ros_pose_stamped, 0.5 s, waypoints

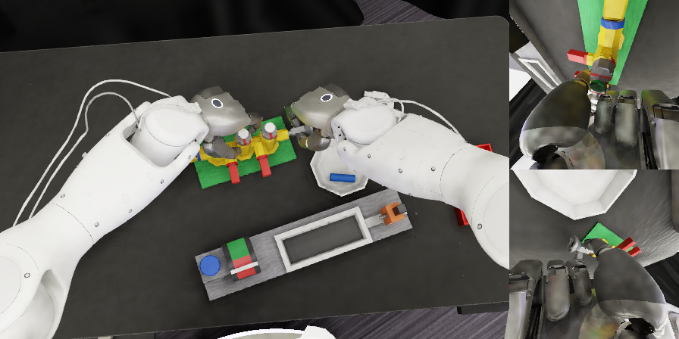R 542 -108 42, -3 18 -98, -99 -13 0, 10, tips -45 -89 194, -43 -105 193, -28 -76 99, -8 -78 92, 10 -84 81. L 524 3 70, -9 -15 -99, 81 -58 1, 29, tips -44 81 199, -43 121 200, -19 77 101, 2 79 94, 19 86 84. Camera 241 7 956, 25 -2 -97, -10 -100 0
right_pose: {position: {x: 0.5419, y: -0.1082, z: 0.0420}, orientation: {x: -0.750, y: 0.655, z: 0.072, w: 0.060}}
right_gripper: {position: 0.0100}
right_thumb: {thumb_x: -0.0450, thumb_y: -0.0891, thumb_z: 0.1941}
right_index: {index_x: -0.0431, index_y: -0.1054, index_z: 0.1934}
right_middle: {middle_x: -0.0278, middle_y: -0.0762, middle_z: 0.0992}
right_ring: {ring_x: -0.0078, ring_y: -0.0780, ring_z: 0.0924}
right_little: {little_x: 0.0102, little_y: -0.0841, little_z: 0.0813}
left_pose: {position: {x: 0.5237, y: 0.0034, z: 0.0705}, orientation: {x: 0.886, y: 0.456, z: -0.074, w: 0.045}}
left_gripper: {position: 0.0294}
left_thumb: {thumb_x: -0.0439, thumb_y: 0.0807, thumb_z: 0.1989}
left_index: {index_x: -0.0431, index_y: 0.1210, index_z: 0.2000}
left_middle: {middle_x: -0.0186, middle_y: 0.0775, middle_z: 0.1011}
left_ring: {ring_x: 0.0015, ring_y: 0.0794, ring_z: 0.0944}
left_little: {little_x: 0.0195, little_y: 0.0858, little_z: 0.0837}

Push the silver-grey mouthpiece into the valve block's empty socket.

right_pose: {position: {x: 0.5404, y: -0.0986, z: 0.0433}, orientation: {x: -0.753, y: 0.651, z: 0.075, w: 0.063}}
right_gripper: {position: 0.0000}
right_index: {index_x: -0.0430, index_y: -0.1051, index_z: 0.1933}
left_pose: {position: {x: 0.5237, y: 0.0034, z: 0.0705}, orientation: {x: 0.886, y: 0.456, z: -0.073, w: 0.046}}
left_gripper: {position: 0.0000}
left_thumb: {thumb_x: -0.0440, thumb_y: 0.0806, thumb_z: 0.1989}
left_index: {index_x: -0.0430, index_y: 0.1209, index_z: 0.2000}
